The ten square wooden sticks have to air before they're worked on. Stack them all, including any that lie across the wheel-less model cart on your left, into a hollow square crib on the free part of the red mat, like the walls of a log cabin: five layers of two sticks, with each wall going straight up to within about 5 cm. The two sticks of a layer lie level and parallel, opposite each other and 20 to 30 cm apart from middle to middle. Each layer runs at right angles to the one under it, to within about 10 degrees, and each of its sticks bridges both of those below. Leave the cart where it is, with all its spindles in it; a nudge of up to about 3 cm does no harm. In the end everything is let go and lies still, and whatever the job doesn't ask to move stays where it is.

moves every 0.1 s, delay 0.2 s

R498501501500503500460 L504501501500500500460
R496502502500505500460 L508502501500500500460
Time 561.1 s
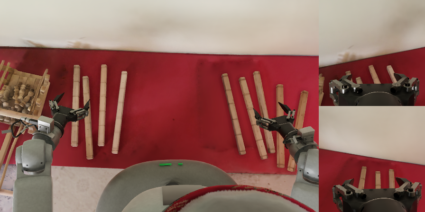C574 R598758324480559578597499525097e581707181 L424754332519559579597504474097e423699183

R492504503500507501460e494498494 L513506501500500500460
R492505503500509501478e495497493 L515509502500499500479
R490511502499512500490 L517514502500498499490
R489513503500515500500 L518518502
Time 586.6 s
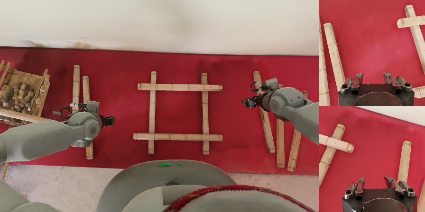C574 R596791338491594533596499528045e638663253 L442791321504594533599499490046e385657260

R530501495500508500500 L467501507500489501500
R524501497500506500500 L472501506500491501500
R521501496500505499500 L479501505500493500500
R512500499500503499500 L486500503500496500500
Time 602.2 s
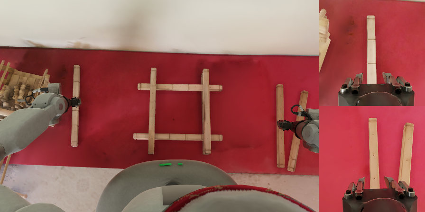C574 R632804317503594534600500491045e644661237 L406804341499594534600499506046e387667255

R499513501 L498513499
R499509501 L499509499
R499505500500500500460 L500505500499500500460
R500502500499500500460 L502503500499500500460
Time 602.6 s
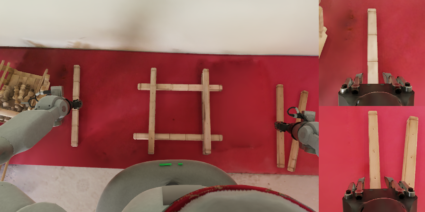C574 R632811317503594534600500491045e642666239 L405810341498594534600499506046e390671256

R500501500499500500466 L502501500500500500466
R500500501500500499482 L501500501500500500480
R500500501500500499481 L501500501500500500480
R500500501500500500481 L502500501500500500480
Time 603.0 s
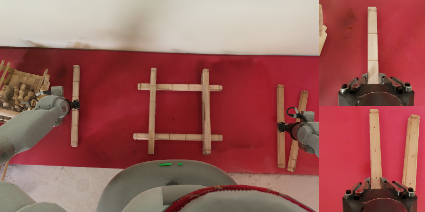C574 R632811317503594534600500491020e642666240 L405811340499594534600499506022e390672257

R500496500 L501496501
R500492501 L501492501
R500484501 L500484501
R501478502e508488489 L499478501
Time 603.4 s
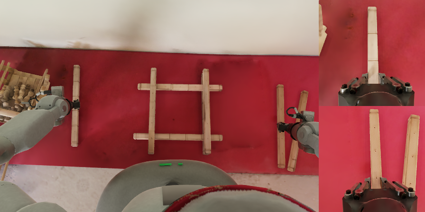C574 R632810316503594533600500492020e642665239 L406810340499594533600499506022e389670256

R501470502e510483486 L500470502
R501464503 L502465502
R500463503 L502464503
R500464503 L503466502
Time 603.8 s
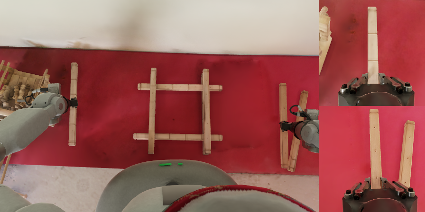C574 R632802316503594533600499492020e645661236 L405801340498594533600500506022e386666254

R500478503 L503480501
R500491503 L502492502
R500498501
hold
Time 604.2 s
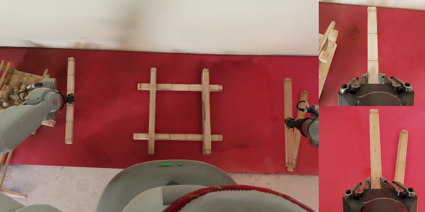C574 R632792316503594533600500492020e648654232 L406791340498594533600500506022e382660251

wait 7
R492500503 L507500497
R485500505 L514500495
R471500509500496501490 L528500492500504500490
R464500511500494501490 L535500489500506500490
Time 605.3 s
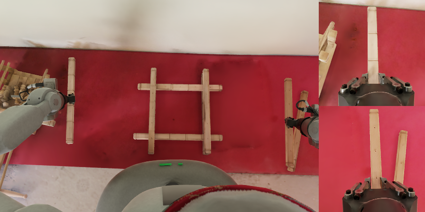C574 R631791317504594533600499491020e648654233 L407791340498594534600500506022e382660251

R474500508501496500490 L528501492500505499490
R473499508500493500490 L528501491500507499490
R470499509500489500490 L530500490500510500490
R465499511500489501490 L534500488500511500490
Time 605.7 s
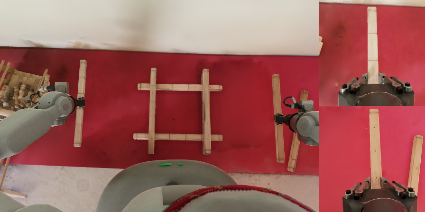C574 R621791321502594534600499497020e646657236 L418790337500594534600500500022e382661251

R465500508500487501490 L535500488500514500490
R464499510500484501490 L537499488500517499490
R474500506500488501490 L528499491499512499490
R474500507500488500490 L527499491499512500490
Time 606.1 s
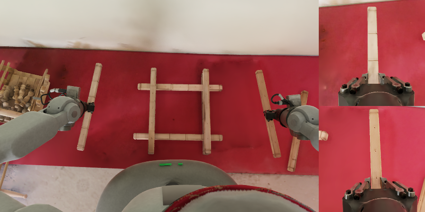C574 R609790326496594534599499515020e644660240 L430790333506594534598500483022e382661252

R471500507499485499490 L532498491500516500490
R473499507500489501490 L529499491500512499490
R473500507500488501490 L528499490500512499490
R471501507500485500490e492498522 L532499489500516500490
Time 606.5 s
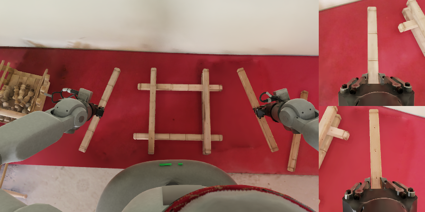C574 R596788330488594532594500535020e642661245 L442789328513594531593499463022e383661254

R474499508500489500490e493496522 L528499491499512500490
R475501506500488500490 L528499491500512499490e505497513
R472502505499484499490 L531499490500516500490e505496515
R476500506499488500490 L527500490499512500490
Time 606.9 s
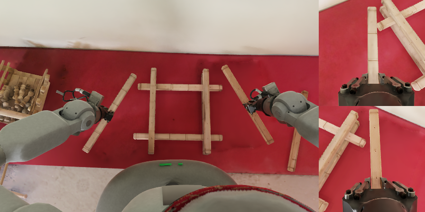C574 R587788333483594530586499551020e639661252 L452788325518594529585500447022e385661257

R474499507500488500490 L528498491500512499490
R472501507500485500490 L530498489500516500490
R474500507500489500490e488494524 L527499490500512500490
R474500508500488500490e486493526 L529498491500512499490e509496518
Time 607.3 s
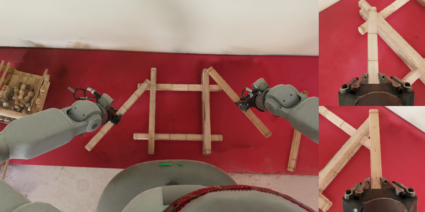C574 R578787336479594526576499565020e636661258 L461787322522594525574500433022e386660261

R472501506499484499490 L530499489500516500490e511495522
R476501505500488500490 L526499492500513500490
R474500508500488500490 L526500490499512500490
R472501507499485500490 L529500488499515500490
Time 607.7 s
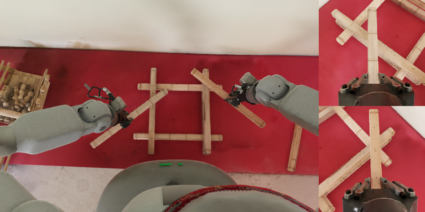C574 R567786340474594522563499578020e631660268 L473786318527594521561500420022e390659267

R475499508500488500490 L526499492500512500490
R475500508501488500490e480493523 L524499492500512500490e514493523
R471502507500485500490e475493527 L530500488500516500490e519492528
R476501506500488499490 L525499491500513500490
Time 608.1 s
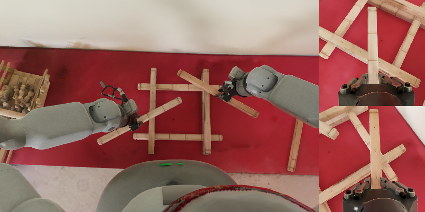C574 R557786343470594517547500588020e624659276 L484786314530594515544500410022e395659274

R475501507500487499490 L523501491500512500490
R472502508500484500490 L528501489500515501490
R475500509500488500490 L526500491500512500490e521494523
R475501508500489499490 L525501492500511500490e523493523
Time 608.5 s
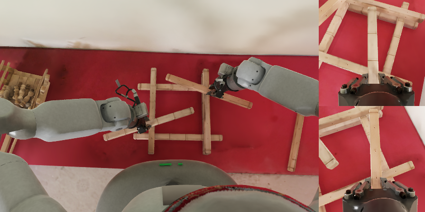C574 R546786347467594510528500596020e615657285 L496785309533594508525500403022e402657282

R472503509500487499490 L526503490500514501490
R471501509500488500490 L528501490500513500490
R471503509500490500490 L527503492500509500490
R472505510501492500490 L526506491500508501490
